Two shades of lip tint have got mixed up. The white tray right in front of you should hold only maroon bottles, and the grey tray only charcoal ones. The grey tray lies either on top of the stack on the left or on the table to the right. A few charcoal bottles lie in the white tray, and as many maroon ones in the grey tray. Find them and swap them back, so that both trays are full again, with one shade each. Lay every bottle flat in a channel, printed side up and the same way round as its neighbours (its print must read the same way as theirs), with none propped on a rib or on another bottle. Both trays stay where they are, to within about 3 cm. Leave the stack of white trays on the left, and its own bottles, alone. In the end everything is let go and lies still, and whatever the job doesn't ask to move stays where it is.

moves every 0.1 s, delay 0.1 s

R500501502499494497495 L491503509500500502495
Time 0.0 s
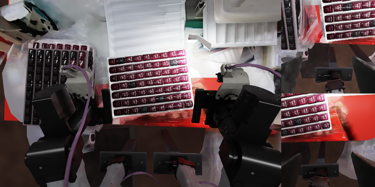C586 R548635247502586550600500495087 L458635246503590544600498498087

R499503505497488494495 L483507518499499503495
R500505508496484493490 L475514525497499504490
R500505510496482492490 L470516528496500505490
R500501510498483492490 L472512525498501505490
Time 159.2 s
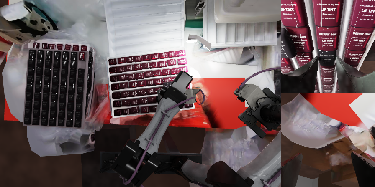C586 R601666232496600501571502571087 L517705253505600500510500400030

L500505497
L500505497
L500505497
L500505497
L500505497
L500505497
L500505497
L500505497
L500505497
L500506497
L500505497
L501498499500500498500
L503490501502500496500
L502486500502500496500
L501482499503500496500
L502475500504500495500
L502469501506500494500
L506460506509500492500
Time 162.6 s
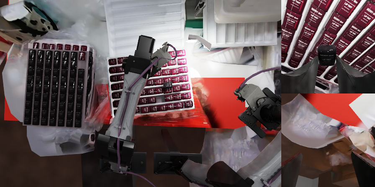C586 R601666232496600501571502571087 L492689282511598515558505419030

L465480530507483495500
L464481528507484495500
L462481527506484496500
L461481525506484496500
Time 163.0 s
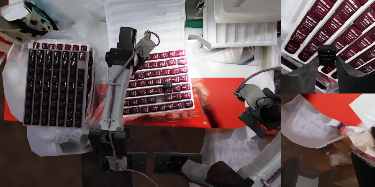C586 R601666232496600501571502571087 L480688289510598518572505431030

L460481525507483496500
L458482523507483496500
L457482521507483496500
L456483519507484497500
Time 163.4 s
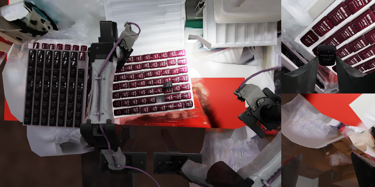C586 R601666232496600501571502571087 L466689295509597521583504444030

L456484517507484497500
L455484515507484497500
L454484514507484497500
L453484512507484498500
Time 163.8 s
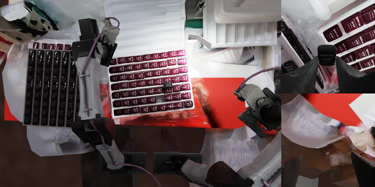C586 R601666232496600501571502571087 L452689298507597524591503460030

L454485511507484498500
L454485509506485498500
L453486507506485498500
L453487506507485498500
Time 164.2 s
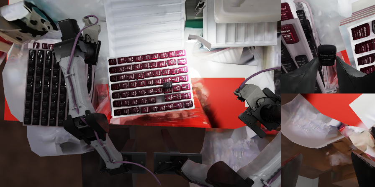C586 R601666232496600501571502571087 L437691299504597525597502475030

L457487504507486499500
L468485504507490499500
L477489505506494500500
L483493506505496500500
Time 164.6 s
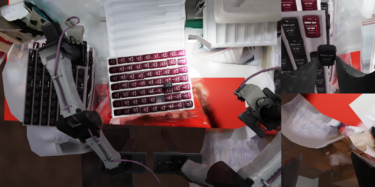C586 R601666232496600501571502571087 L425693297502596526599501489030

L485496507505497500500
L484495507505497501500
L483492507506498501500
L485490506505498501500
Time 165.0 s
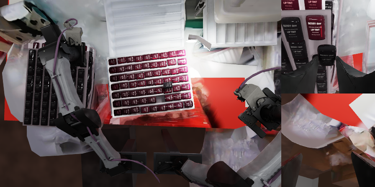C586 R601666232496600501571502571087 L423697297503597525600499491030

L487491506505499501500
L488491506505499501500
L489491505505500501500
L489490505505500501500
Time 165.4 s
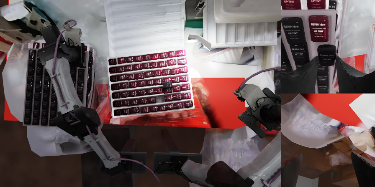C586 R601666232496600501571502571087 L421699297503597524600499492030

L490490504505500501500
L491490504504500501500
L492489503504500501500
L492489503504500501500
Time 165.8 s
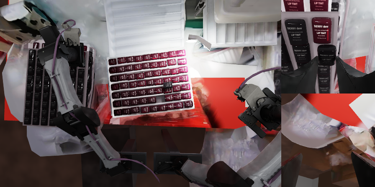C586 R601666232496600501571502571087 L421700297503597525600499492030

L492488503504500501500
L492488503504500501500
L493488503504500501500
L495488504504501501500
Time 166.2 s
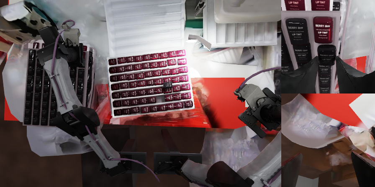C586 R601666232496600501571502571087 L420700297503597525600499493030

L497489504504501501500
L499489504503501501500
L500489503
L500490502
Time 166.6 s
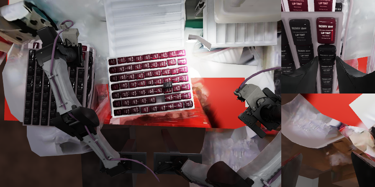C586 R601666232496600501571502571087 L419699298503596527600499492030

L500492501
L501494499
L500494500
L500495500
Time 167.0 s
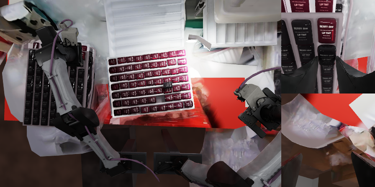C586 R601666232496600501571502571087 L419699298502596527600500492030

L500495500
L500495500
L500495500
L500497500
hold
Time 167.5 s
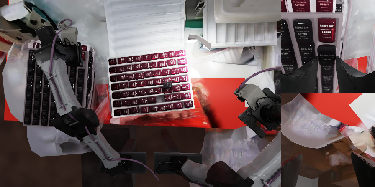C586 R601666232496600501571502571087 L419697298502596528600500492030

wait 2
L500504500
L500506499499500500500
L500507499
L500510499
L500513498497500499500
L500513497497500499500
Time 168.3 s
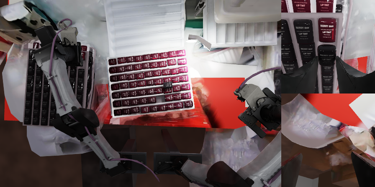C586 R601666232496600501571502571087 L418697298502596528600500492030

L500512497
L500510499
L500510499
L499511500
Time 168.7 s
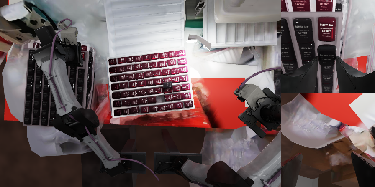C586 R601666232496600501571502571087 L419697298502596528600500492030

L500514499
L500515499
L500515498
L500515498
L500515498
L500515498
L500515498
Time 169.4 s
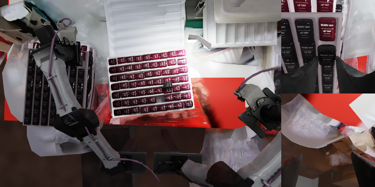C586 R601666232496600501571502571087 L418696298502596528600500492030

L500513498
L500507499
L500502500
L500501500
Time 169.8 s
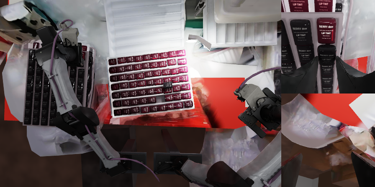C586 R601666232496600501571502571087 L419699298503596526600499492030

hold
L499502500
L499504499
L499502499
L500501498
L500501497
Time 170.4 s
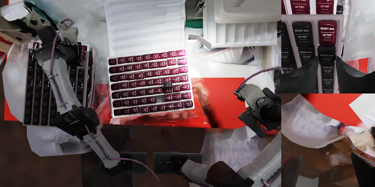C586 R601666232496600501571502571087 L418699299502596527600500492030

L500501497
hold
hold
L500498499
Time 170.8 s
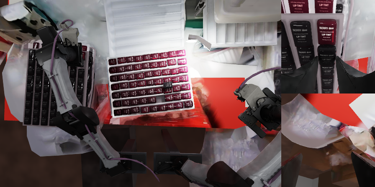C586 R601666232496600501571502571087 L418700298503596526600499492030

L500498499
hold
hold
L499498500
L499498500
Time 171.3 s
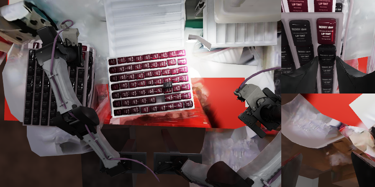C586 R601666232496600501571502571087 L419700298503597526600499492030

L499498500
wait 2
L500498497
L499497493499500500500
L500498492
L500497492
L502499493498500499500
L502502494
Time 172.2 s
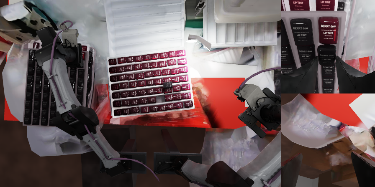C586 R601666232496600501571502571087 L418701297503597525600499492030

L502504494498500499500
L502507495
L502508495497500499500
L502507496
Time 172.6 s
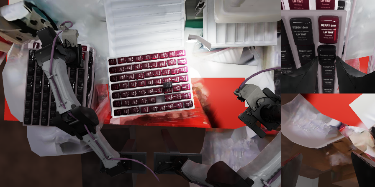C586 R601666232496600501571502571087 L418701297503597525600498493030

L502505498499500500500
L501505500
L501505499
L502506497
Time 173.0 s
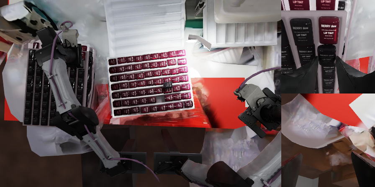C586 R601666232496600501571502571087 L418701297503597525600499493030

L502506496
L503506496
L503504496
L501499499
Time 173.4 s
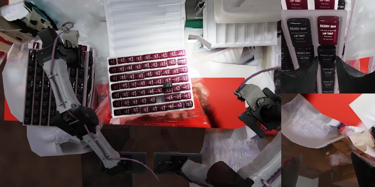C586 R601666232496600501571502571087 L418703296504597524600498493030

L501499498
L502499499
L501499499
L501499499
L501499499
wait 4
L501499499499500500514
L501499499499500500507
hold
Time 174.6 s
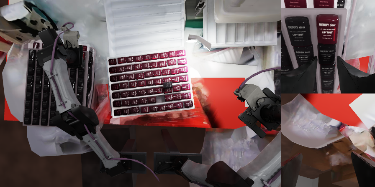C586 R601666232496600501571502571087 L418703295504597523600498493037

L498498504
L499499503
L499499504
L499499503
L498487505504500501500
L497475506506500502500
L498471505506500502500
L500467504507500502500
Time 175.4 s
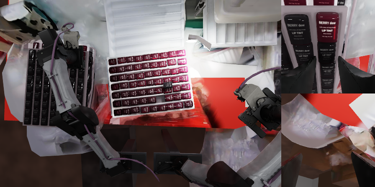C586 R601666232496600501571502571087 L418703295504597522600498493038

L500462503507500502500
L500459503508500503500
L499457505509501503500
L498455507510501504500
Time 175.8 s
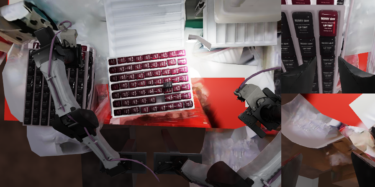C586 R601666232496600501571502571087 L418696295502597526600500493038

L495466520514500503500
L493477531517500501500
L496484526514500500500
L504497518508501497500
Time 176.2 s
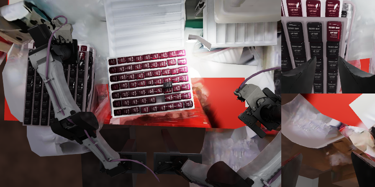C586 R601666232496600501571502571087 L416690301498593537600505493038

L507509512504501496500
L509515511502500496500
L510522508499500495500
L512527504497500494500
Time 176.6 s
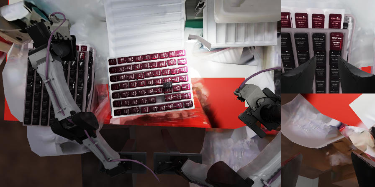C586 R601666232496600501571502571087 L415689305497590544600506493038

L512529505497501494500
L512525505498501495500
L513523503497501495500
L514524502497501495500
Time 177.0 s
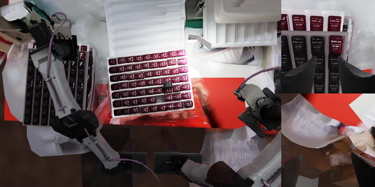C586 R601666232496600501571502571087 L415691307498590544600505493038

L514527501496501495500
L514529500495501494500
L514529500495501494500
L512526500496501495500
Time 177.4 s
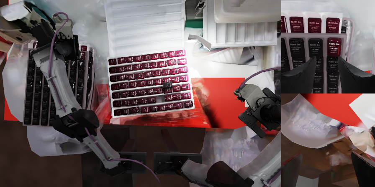C586 R601666232496600501571502571087 L416693307499590543600505493038

L511520500497501495500
L511517500497500496500
L511517500497500496500
L511517499497500496500
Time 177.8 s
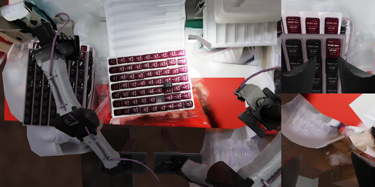C586 R601666232496600501571502571087 L417695307500591542600504493037

L509516499497501496500
L506513499498501497500
L502508499
hold
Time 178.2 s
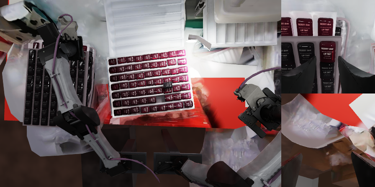C586 R601666232496600501571502571087 L419699307503592540600500492037

L499498500
L499497500
L499497500
L499497500
L499497500
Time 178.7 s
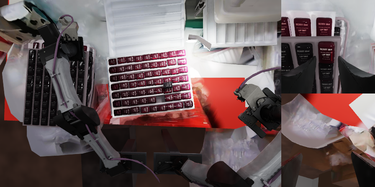C586 R601666232496600501571502571087 L419700307504592540600500492037

L499496500
L499496500
L499496501
L499496500
L499495501
L499496501
L497500500500499500500
L495505499
L495513498498499500500
L497521497496500499500
